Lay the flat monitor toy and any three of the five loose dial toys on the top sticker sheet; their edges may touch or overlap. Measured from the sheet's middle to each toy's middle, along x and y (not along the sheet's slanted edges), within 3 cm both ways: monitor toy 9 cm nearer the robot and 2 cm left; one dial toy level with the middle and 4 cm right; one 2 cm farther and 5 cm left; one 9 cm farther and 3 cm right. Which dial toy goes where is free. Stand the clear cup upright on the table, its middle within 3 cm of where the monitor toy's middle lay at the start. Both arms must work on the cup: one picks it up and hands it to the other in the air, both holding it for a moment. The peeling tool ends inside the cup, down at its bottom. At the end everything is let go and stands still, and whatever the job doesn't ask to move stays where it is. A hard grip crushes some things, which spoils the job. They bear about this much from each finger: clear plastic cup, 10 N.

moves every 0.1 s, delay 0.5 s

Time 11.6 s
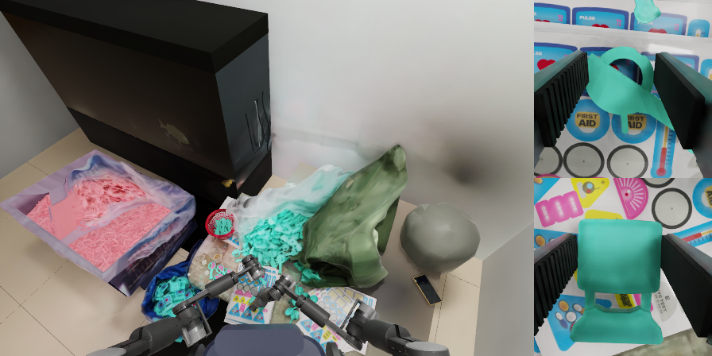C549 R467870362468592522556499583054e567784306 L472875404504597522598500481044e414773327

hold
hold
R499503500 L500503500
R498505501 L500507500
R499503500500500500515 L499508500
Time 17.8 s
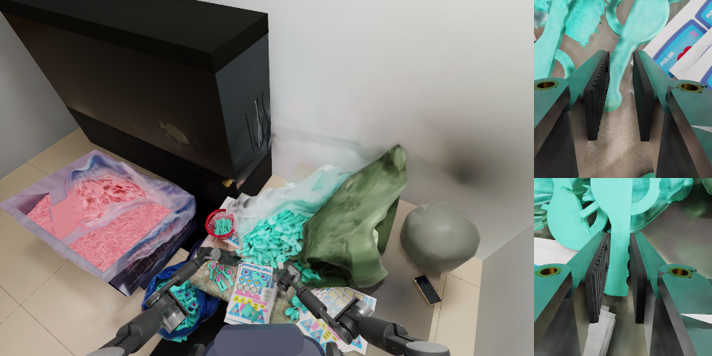C549 R505881413498581559600500503014e561780311 L448882424543586527548503412012e389768334

hold
hold
hold
hold
hold
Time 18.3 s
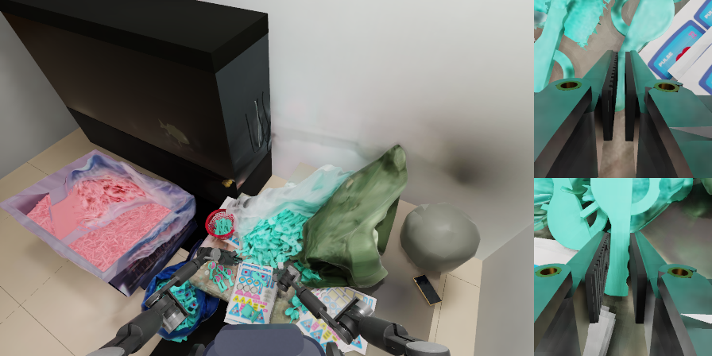C549 R505881413498581559600500503014e561780311 L448882424543586527548503412005e388768334

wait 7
L500497500
L500495500
L499496502500500500520
L499497505500500500520
L501497505500500500512
L501498502
hold
hold
hold
hold
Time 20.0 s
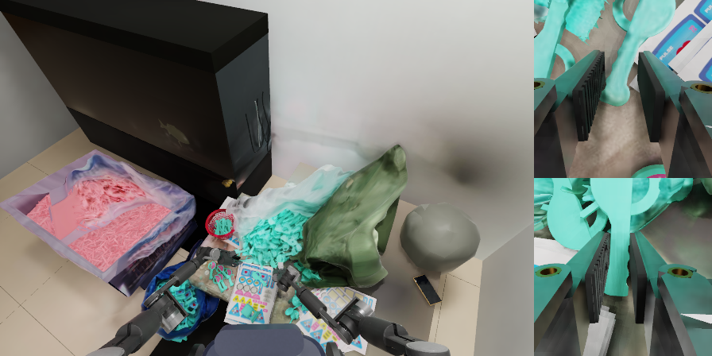C549 R505881413498581559600500503014e561780311 L447881424543587526548503413024e388768334

L500501501
L501502502
L501502501
L501501502
L501501501
L501501501
L500502501
L500502501
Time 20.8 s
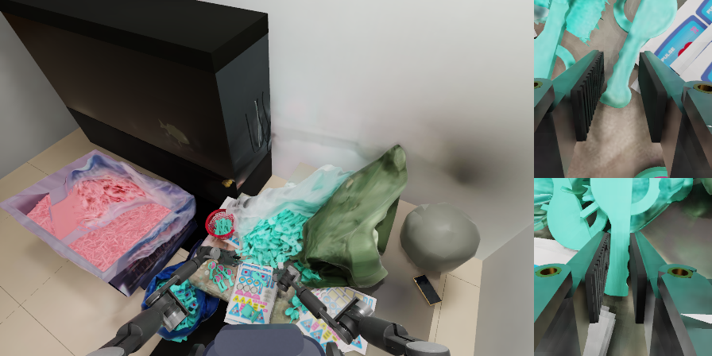C549 R505881413498581559600500503014e561780311 L448882424543587526548503412024e389767335

L501502501
L501502500
L500502500
L500502500
L500500500
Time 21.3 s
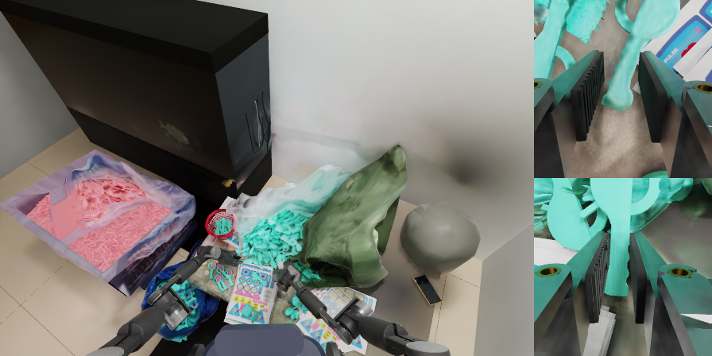C549 R505881413498581559600500503014e561780311 L448883424543587526548503412024e391766336

hold
hold
hold
hold
L500500501499498500500
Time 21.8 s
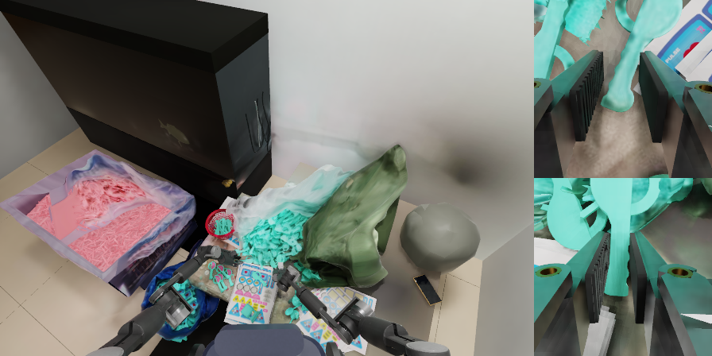C549 R505881413498581559600500503014e561780311 L448883425543587526548503412024e392765336

L499501502498496499500
L500502502499497499500
hold
hold
hold
hold
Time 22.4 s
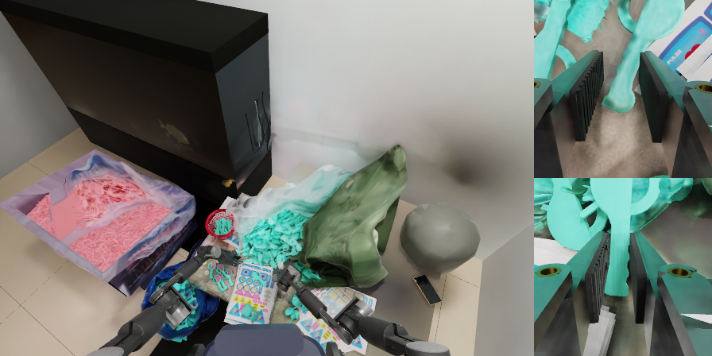C549 R505881413498581559600500503014e561780311 L448884425543587526550501413024e393765337

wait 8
L500500499500500500495
L500500498500500500495
L500501497
L498501497
L498501498
L498502498
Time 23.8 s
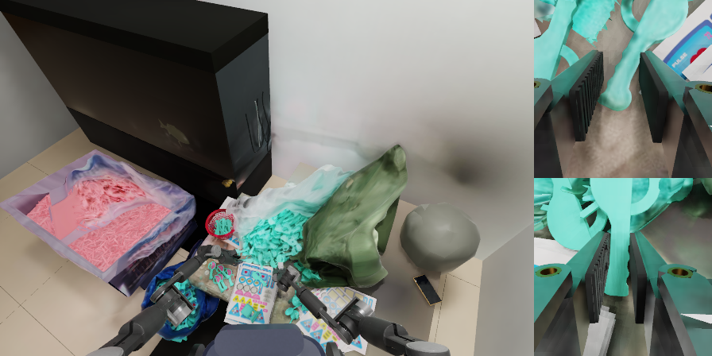C549 R505881413498581559600500503014e561780311 L448883426543586527551501414023e394764337

L499501498
L499501498
L499501497
L499500497
L499501497
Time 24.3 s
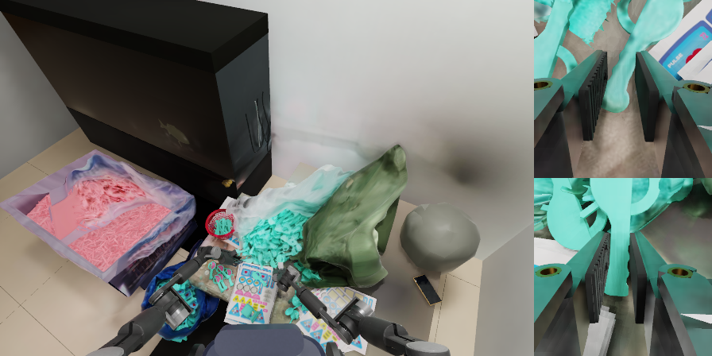C549 R505881413498581559600500503014e561780311 L448883425543586527551501414019e392766336

L499501498
hold
L500502499
L500502499500500500489
L499500499500500500489
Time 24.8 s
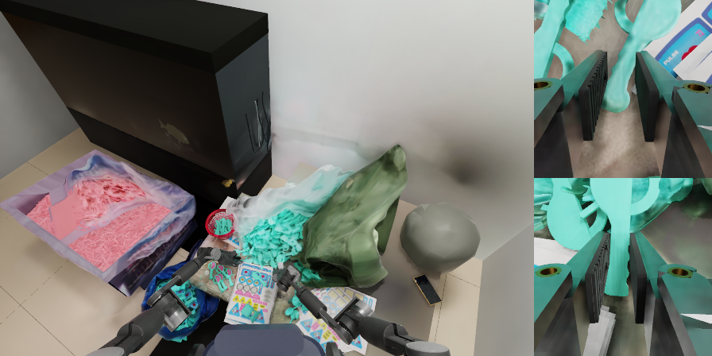C549 R505881413498581559600500503014e561780311 L448883424543586527551501414019e390767335

L498501498500500500494
L498500499e503497503
hold
L498501499e505497503
L499500500499500500505e507497504
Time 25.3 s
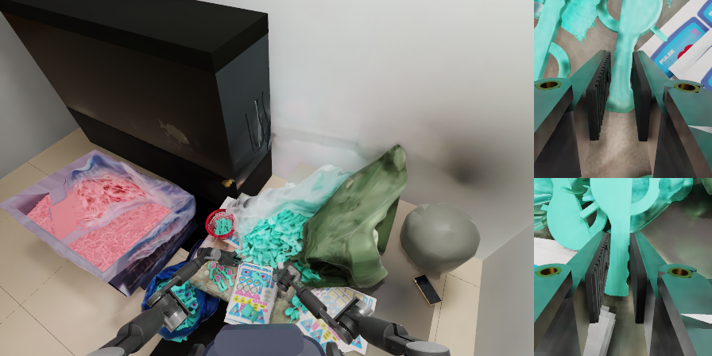C549 R505881413498581559600500503014e561780311 L448883423543586527551501414013e390767334

Le507497503
hold
L500501500
L500500500
L500500500
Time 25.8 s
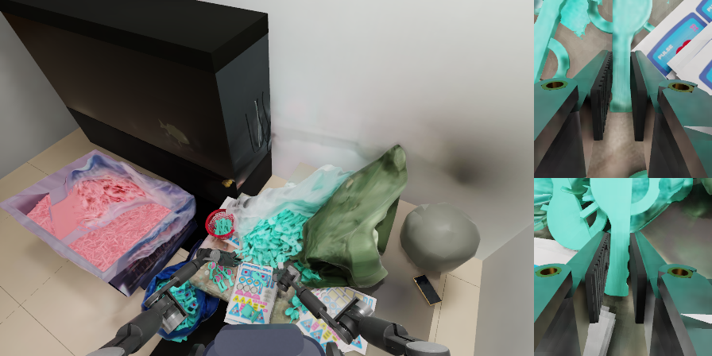C549 R505881413498581559600500503014e561780311 L448883423543586527551501414012e388768333

hold
L500499500
hold
hold
hold
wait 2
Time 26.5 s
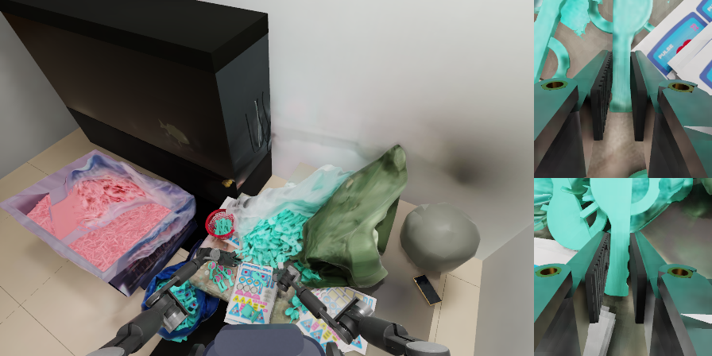C549 R505881413498581559600500503014e561780311 L448883423543586526551501414012e388768334

R499481498 L500480499
R498461496 L500460498
R487469478497490499490 L499468477501494501500
R476485458492480498490 L500480456501487500500
R474494450491478497490 L502495438501486500500e474541433
R475496450492478497490 L504500435500484500500e493542428
R474498450491479497490e513500505 L509502433499484499500
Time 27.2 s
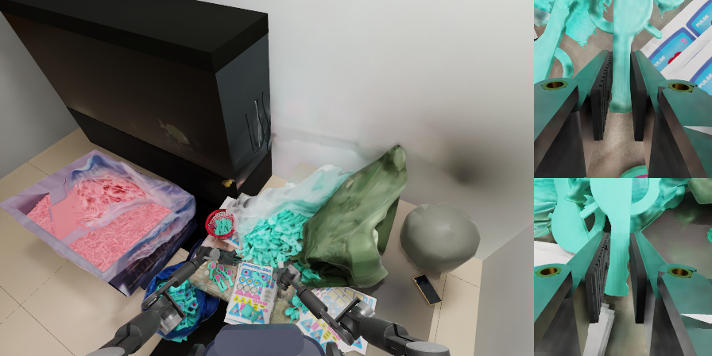C549 R505875412499581559600499502014e563781310 L448877423543586526552500415011e384770330

R475498450491479497490e508497508 L508503432498484499500
R478500460493481498490 L508504443499486499500
R482505467494484498490 L508507453499488499500
R490514482497492499490 L506518470499493499500
R495523493 L504525486
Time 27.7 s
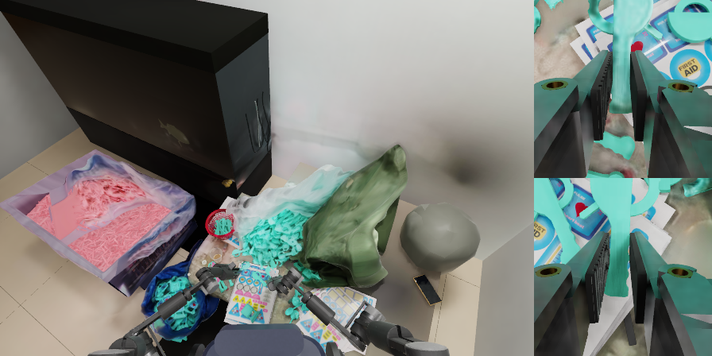C549 R491870384483590540591498542014e572785307 L449868397532586540575503434011e371786301

R499515496 L501517494
R500504497 L499505498
hold
hold
hold
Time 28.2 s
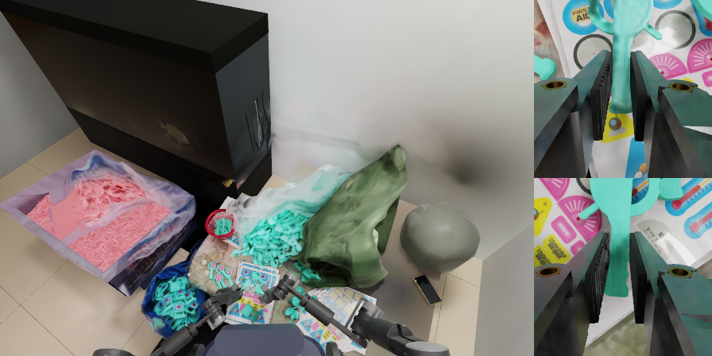C549 R483874372478593529579500561014e573784308 L452874378526586544585501448012e378795278

R500502500 L500501500
R500505500 L500503500
R500503500500500500515 L500502500500500500514
R500500500500500499515 L500500500499500500514
R500497500500500499512 L500497500500500500511
R499495500 L500495501
R504482501499500500508 L495481503501500499540
R509469502498501499508 L490466507502499498540
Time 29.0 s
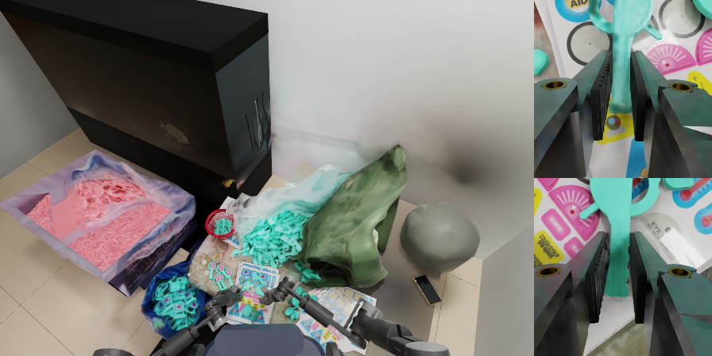C549 R483877371478593528579500561015e572784308 L452876378526586544585501448014e378795277

R526480508490504493506 L474475520508497496539
R542495512482506487500e486474540 L460491530513495494520
R539502516483507488500e482471540 L451501528512494495509
R534507517486506490500 L451502527511495495500
R518505509492503495500 L452501529512495494500
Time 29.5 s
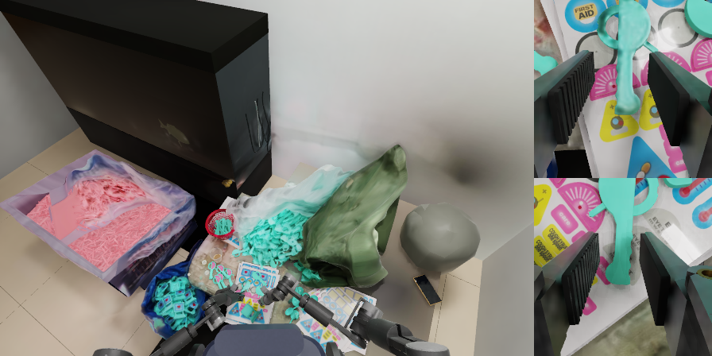C549 R485870369480595526579500561032e571782311 L451868379527585546586501449055e375794276

R502500502 L451501530512494494500
L452503529512494494500
L454502530512494494500
L471509533508495496500
L488517536504497498500
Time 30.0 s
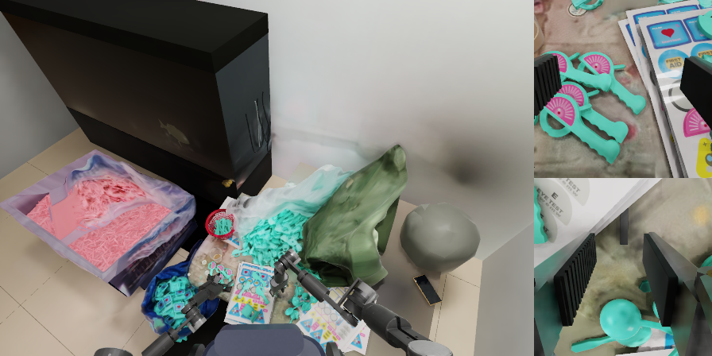C549 R503872374500600501584499554032e566773324 L431863395531568566590501456074e365792269

L497509523
L499501508
hold
hold
R500510500500499500484 L503513513
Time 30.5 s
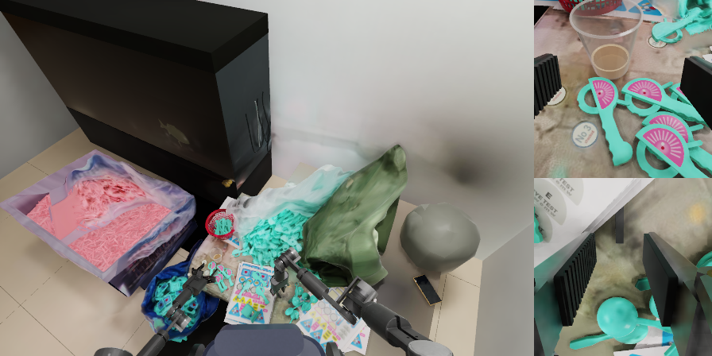C549 R503872375500600500585500553032e565772325 L411866411530551581593501464074e366792266

R500519500500498500484 L505524526500499500500
R500518498500499500490 L508520530
R500515498 L510515527
R500509498 L508511522
R500502499 L507508518
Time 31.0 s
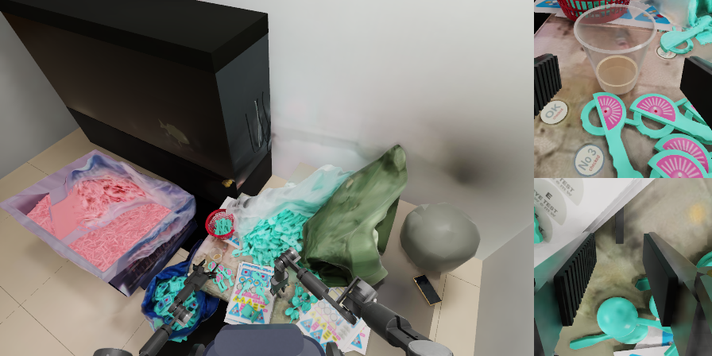C549 R503873375500600500584500554028e565772325 L411870416530550581594501465074e371793274

L504504510
L501500504
hold
hold
hold
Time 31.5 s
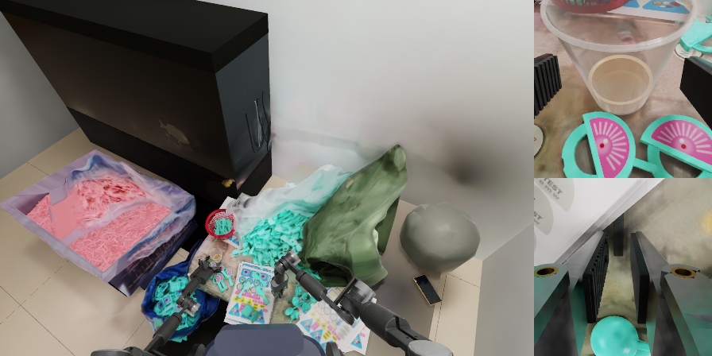C549 R503879375500600501584499555015e563771325 L414878428529550582594501465074e380793287

R500501500 L500500500500500500489
R500502500 L500500500500500500489
R500502500 L500500500500500500492
R500502499
R500502500
R500503500
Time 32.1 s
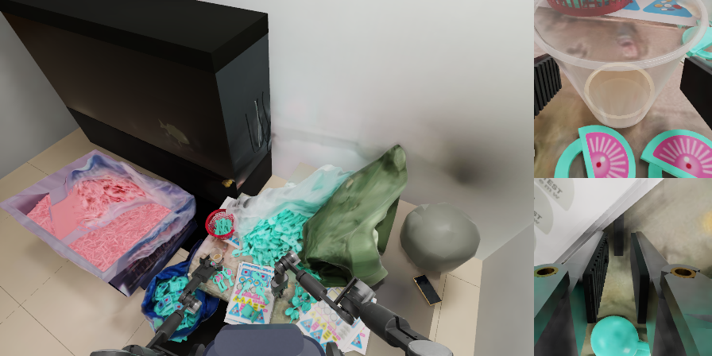C549 R503879375500600501584500555015e563771324 L415878430530550582594501466073e382792290

R500503500
R500502500
R500502500
R500503500
R500503500
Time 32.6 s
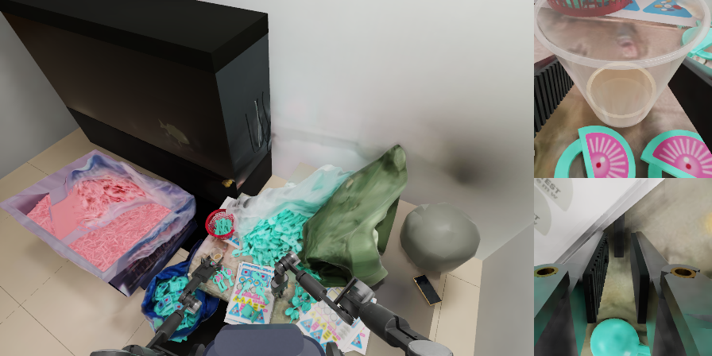C549 R503880375500600501584500555015e562771324 L415878430530549582594501466062e382792290

R500502499e501496505
R500502499e501496505
R501502502
R501502501
R501502500
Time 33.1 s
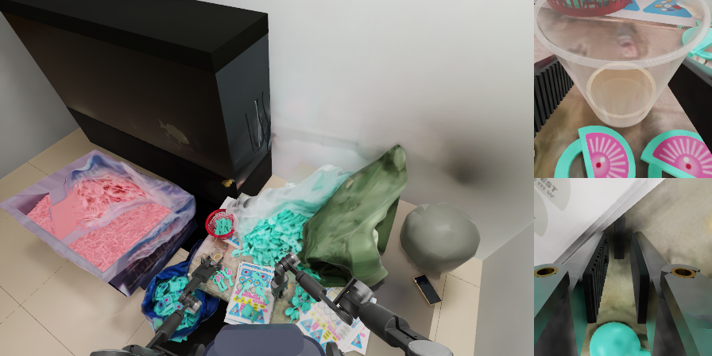C549 R503882375500600501584500555015e562771324 L415878430530549582594501466062e382792290

R500502500
R500503500
R500503500
R500502500
R500502500
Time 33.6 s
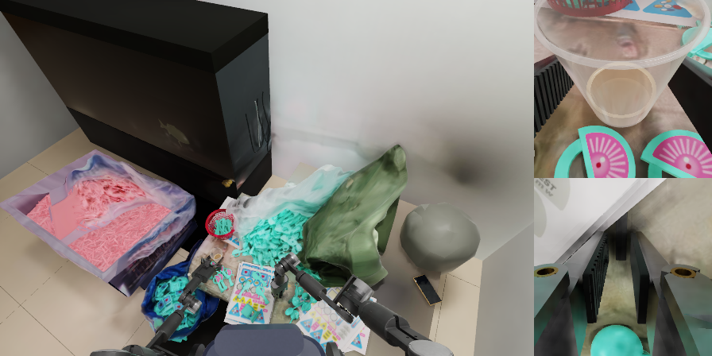C549 R503883375500600500584500554015e562770325 L415878430530549582594501466062e382792290

R500502500
R500502500
R500502500
R500500500
hold
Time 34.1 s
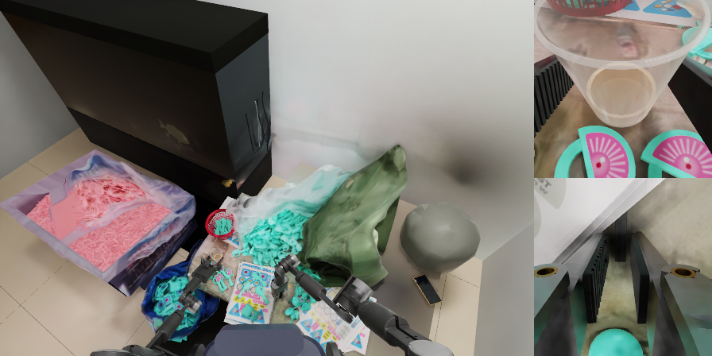C549 R503884374500600500584500555015e561770325 L415878430530549582594501466062e382792290

hold
hold
R500501500
hold
hold
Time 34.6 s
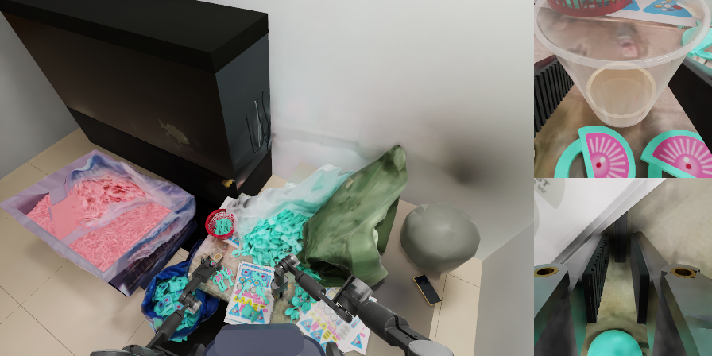C549 R503884374500600500583500555015e561770326 L415878430530549582594501466062e382792290

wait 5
R500501500500500500491
R500501500500500500491
R500501500500500500494
hold
hold
hold
hold
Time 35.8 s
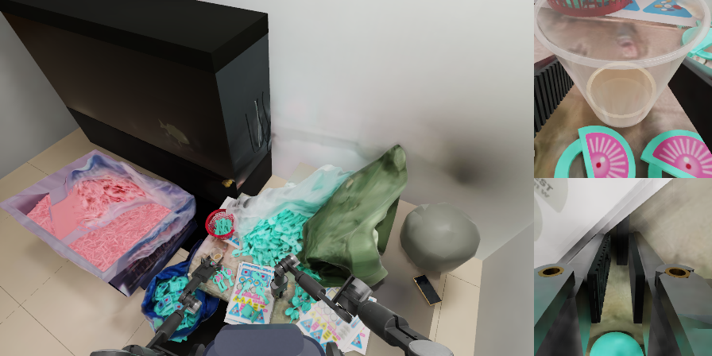C549 R502884375500600501583500555008e561770326 L415878430530549582594501466062e382792290

hold
hold
hold
R500500500500500500496
hold
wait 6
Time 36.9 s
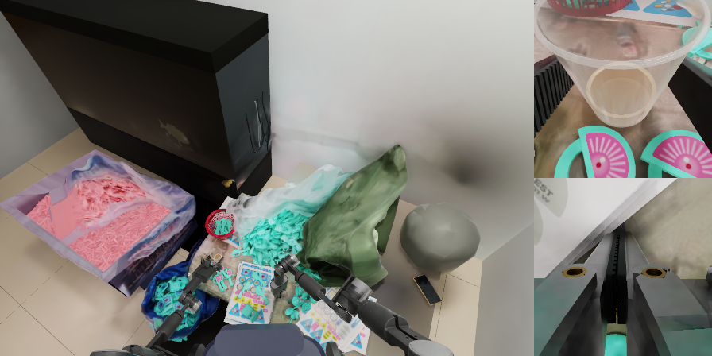C549 R502884375500600501583500555001e561770326 L415878430530549582594501466062e381792290

hold
R503497498 L500485500
R506495497 L500470500
R506492498 L502465498
R505488499 L504468495
R502480500 L521477483501504500500
R501474500 L538486472501507499500
R500471501 L546495466501507499500
R500472502 L548500464501507499500
R500472502 L549503462500507499500
R500471502 L550502462501507499500
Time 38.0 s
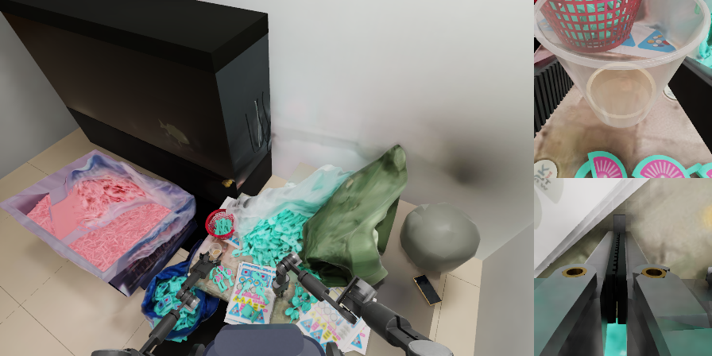C549 R505878374500600501584500555001e566772325 L419861428531548582593501464062e376793282

R499471502 L550502463501507498500
R500472502 L550503462500507499500e513503481
R500473502 L549502463500508499500
R500474502 L549502463501508499500
R499478502e503492510 L549502463501507499500e520502481
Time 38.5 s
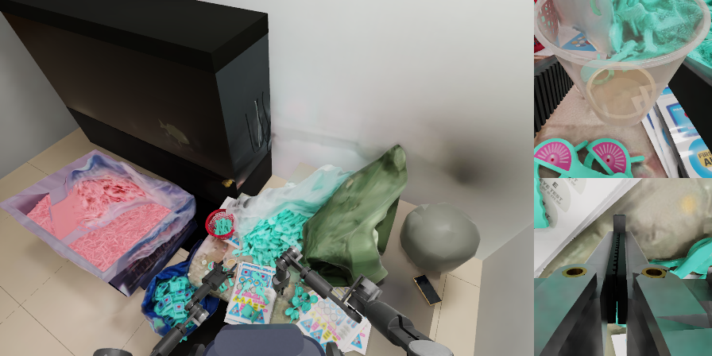C549 R505863373500600500584500555001e571772327 L444861410542547578588501452062e379795271

R499483502e502492509 L550501463500507499500
R501491502 L549501463500507499500
R500497501 L550501463501507499500
L548501473500506499500
L545501482500505499500
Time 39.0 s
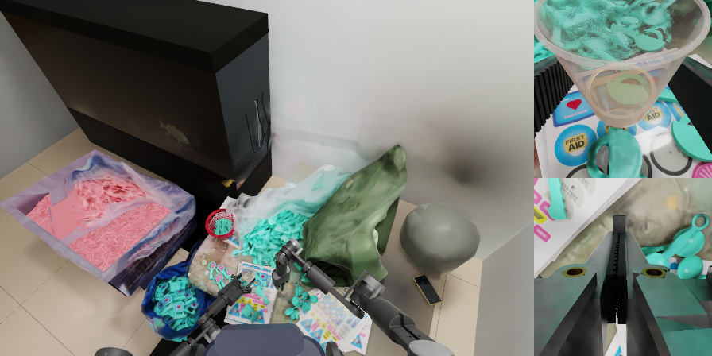C549 R505851374500600500584500555001e573770329 L467862393552545572581501441062e386797263

L542499494
L540499502
L524497504
L507498502
hold
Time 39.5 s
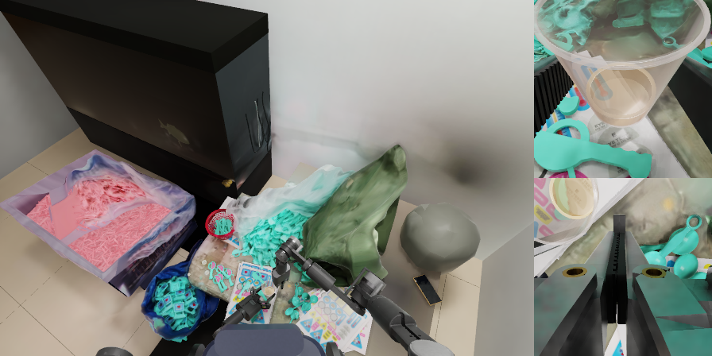C549 R505847374499600501584500555001e573769331 L493863376561544566573501431062e398797256

hold
hold
hold
L498489502
L496477504
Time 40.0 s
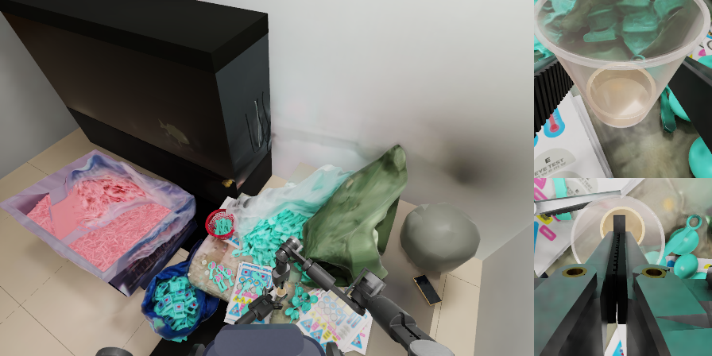C549 R505847374499600501584500555001e573769331 L506862376563543565572501430062e408796258

L497472502
L499470501
L500476500
L500481500
R500500500499500500514 L500490500
R500500500499500500510 L501496500
R500500500500500500508
hold
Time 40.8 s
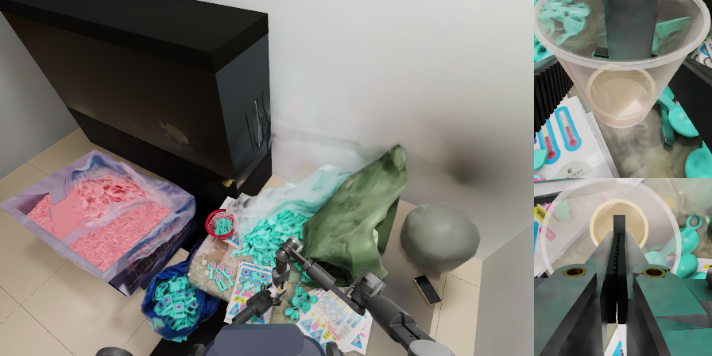C549 R505847374499600501584500555001e573768331 L505850377563543565572501430062e402797258

hold
hold
hold
hold
L500516500498500501500
